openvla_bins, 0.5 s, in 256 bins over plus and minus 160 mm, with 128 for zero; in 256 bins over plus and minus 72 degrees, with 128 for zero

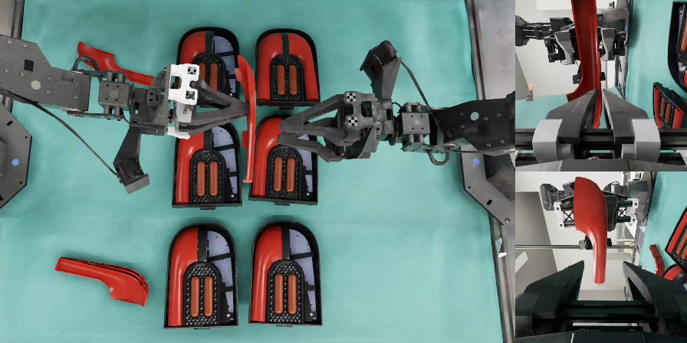R 39 -53 600, -100 1 -3, -2 24 97, 46. L -24 -81 607, 98 9 18, -19 21 96, 5. Camera 791, 1 -23 -97

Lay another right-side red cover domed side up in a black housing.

123 130 126 127 130 128 154 128 129 127 128 128 128 0
